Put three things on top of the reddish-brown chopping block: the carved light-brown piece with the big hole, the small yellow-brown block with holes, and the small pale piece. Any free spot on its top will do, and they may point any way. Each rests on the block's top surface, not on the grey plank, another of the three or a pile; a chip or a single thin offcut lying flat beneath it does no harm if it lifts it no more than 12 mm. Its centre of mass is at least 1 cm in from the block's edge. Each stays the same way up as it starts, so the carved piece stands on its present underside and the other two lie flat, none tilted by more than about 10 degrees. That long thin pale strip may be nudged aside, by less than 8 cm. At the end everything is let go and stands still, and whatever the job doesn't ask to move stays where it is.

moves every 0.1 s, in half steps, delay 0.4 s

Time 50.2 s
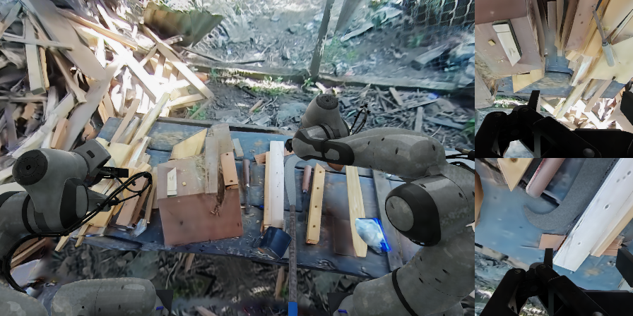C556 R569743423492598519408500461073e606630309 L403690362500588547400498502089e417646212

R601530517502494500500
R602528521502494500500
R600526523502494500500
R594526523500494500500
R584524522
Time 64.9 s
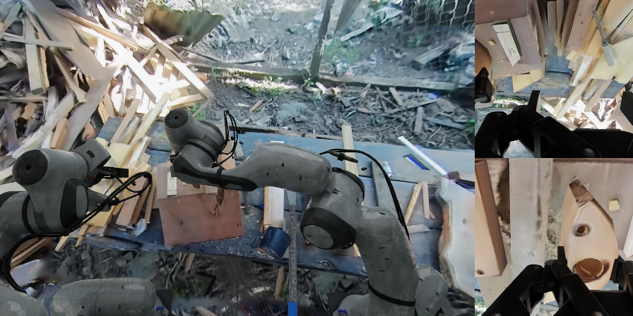C556 R458733394497599517401500484047e561657318 L403690362500588547400498502089e417646212

R504498498
R504498498
R504498498
hold
hold
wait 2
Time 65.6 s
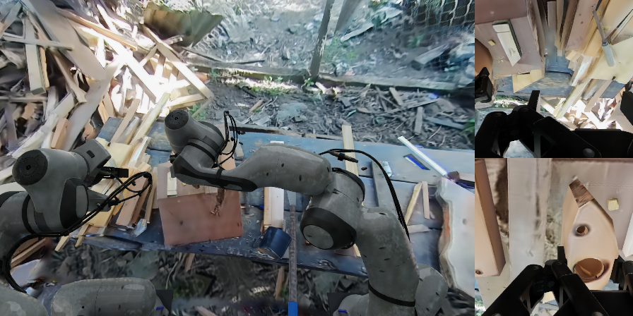C556 R458733394497598517401500484047e561656318 L403690362500588547400498502089e417646212

hold
hold
R500500500500502500521
R500498500500500500521
R500498500500500500521
R500500500500500500515
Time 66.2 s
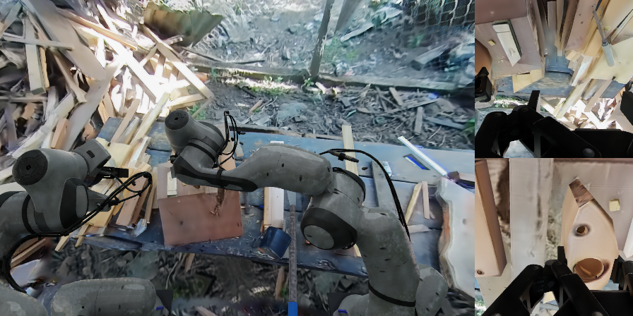C556 R459733394497598517401500484047e561656318 L403690362500588547400498502089e417646212

R500504500500500500506
R500508498
R500506498
R500504500
hold
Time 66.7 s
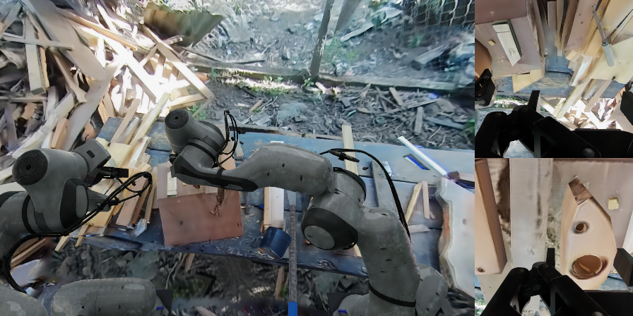C556 R459732394497598518401500484068e561656317 L403690362500588547400498502089e417646212

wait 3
R498486502
R498470502
R498446502
R498428500
R508416493498502498521
R511412483496500498521
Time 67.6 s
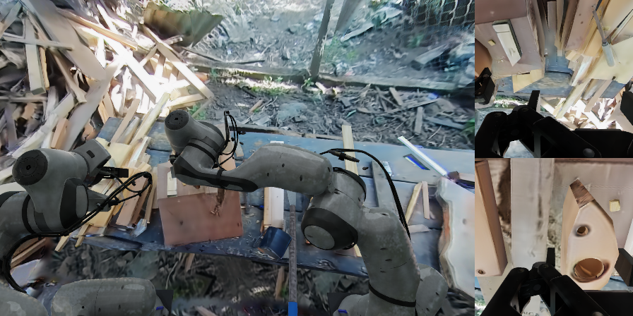C556 R459732394497598518401500484068e561655317 L403690362500588547400498502089e417646212

R522420468494498498519
R531430456494498498510
R544440447492498501500
R556448440492496499500
R549466450492496499500
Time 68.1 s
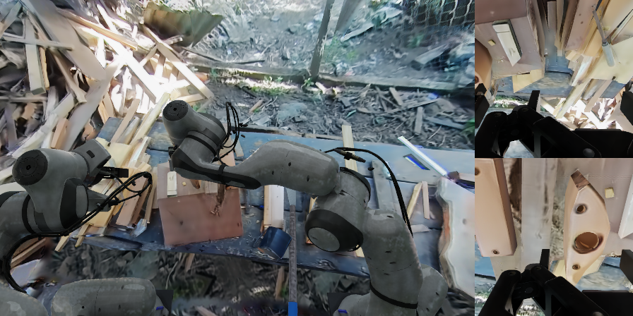C556 R461718394497598520401500485088e564651315 L403690362500588547400498502089e417646212

R533482462494496498500
R518496473494496500500
R507504479492496501500
R499506484492496503500
R495504486494496504500
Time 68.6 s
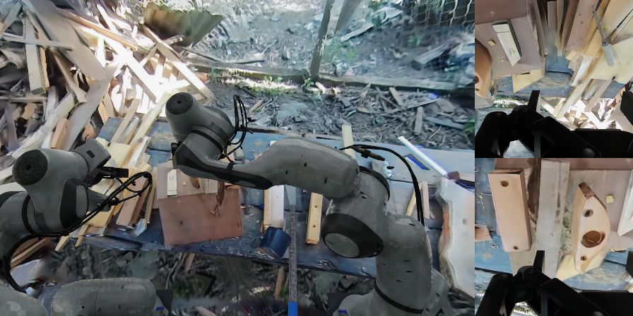C556 R467708388498598520401501486089e569643310 L403690362500588547400498502089e417646212

R495500490494496502500
R498496494
R498496496
R500496498
hold
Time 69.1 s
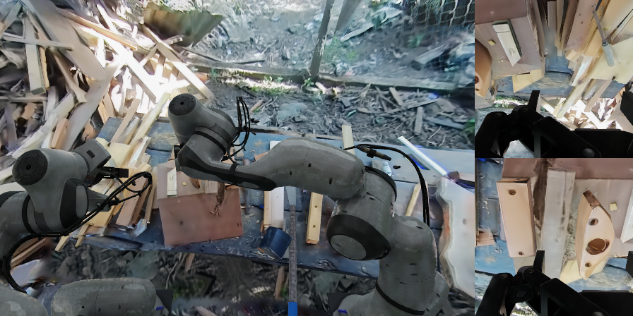C556 R468709386498598518401501485089e570641309 L403690362500588547400498502089e417646212

hold
hold
hold
hold
hold
